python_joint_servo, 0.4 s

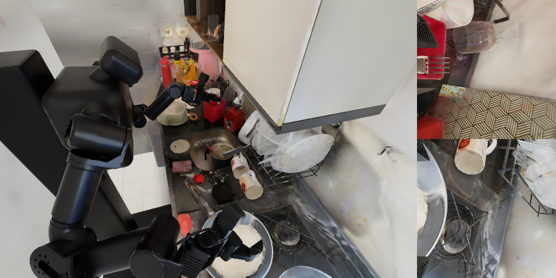R joints 29 -30 -47 -130 -20 49 52, 380 -446 196, 76 30 -58, 38 -92 2, 103. L joints -5 8 13 -125 28 60 33, 544 396 177, 79 39 -46, 45 -89 1, 51. Camera 181 -679 837, 20 72 -67, 96 -27 0
right.servo_j([0.498, -0.527, -0.826, -2.269, -0.354, 0.858, 0.901])
right.gripper.move(0.103)
left.servo_j([-0.093, 0.142, 0.231, -2.188, 0.491, 1.053, 0.582])
left.gripper.move(0.051)

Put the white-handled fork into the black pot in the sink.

left.servo_j([-0.133, 0.209, 0.204, -2.068, 0.518, 0.974, 0.585])
left.gripper.move(0.046)
